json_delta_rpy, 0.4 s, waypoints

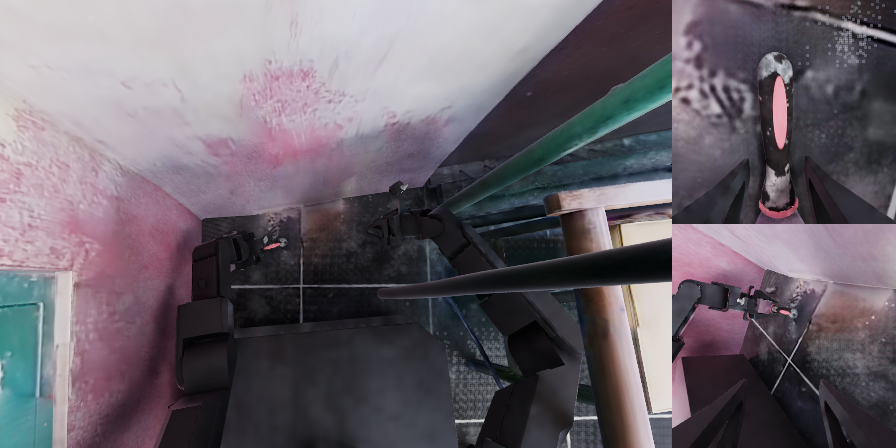R 430 -150 246, 8 79 -60, 36 -59 -73, 56. L 419 168 31, 10 -37 -92, -97 -22 -2, 41. Camera 306 -11 1138, 15 -6 -99, -8 -100 4

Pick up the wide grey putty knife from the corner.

{"right": {"position": {"x": -0.3, "y": 0.6, "z": 0.0}, "rotation": {"roll": -0.2, "pitch": -0.3, "yaw": -0.1}}, "left": {"position": {"x": -0.3, "y": 0.1, "z": -10.4}, "rotation": {"roll": 0.0, "pitch": 0.5, "yaw": 0.1}, "grip": 0.42}}
